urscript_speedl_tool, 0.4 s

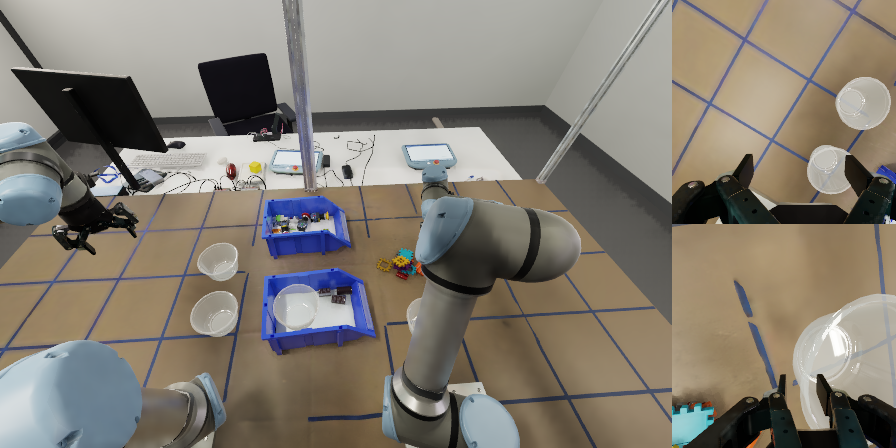R 399 818 670, 31 95 -8, 93 -32 -19, 34. L -568 552 438, -2 100 4, 82 0 58, 90. Camera 901, 0 74 68, 100 0 0

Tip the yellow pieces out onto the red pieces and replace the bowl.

speedl(in_tool([-0.001, -0.002, -0.057, 0.00, 0.00, 0.00]), a=5) # right
rq_move(160) # right
speedl(in_tool([0.000, 0.000, 0.000, 0.00, 0.00, 0.00]), a=5) # left
rq_move(0) # left
